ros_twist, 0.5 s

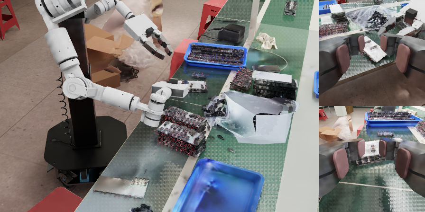R 538 -290 70, 36 86 -37, 92 -40 -2, 40. L 491 -157 171, 58 -67 -46, -77 -64 -4, 48. Base. Camera 201 -2036 1131, 11 82 -56, 99 -13 0

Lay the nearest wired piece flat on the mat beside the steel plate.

right_twist: {linear: {x: 0.010, y: 0.021, z: -0.009}, angular: {x: 0.13, y: -0.05, z: -0.06}}
right_gripper: {position: 0.040}
left_twist: {linear: {x: 0.000, y: 0.000, z: 0.000}, angular: {x: 0.00, y: 0.00, z: 0.00}}
left_gripper: {position: 0.046}
cmd_vel: {linear: {x: 0.000, y: 0.000}, angular: {z: 0.000}}
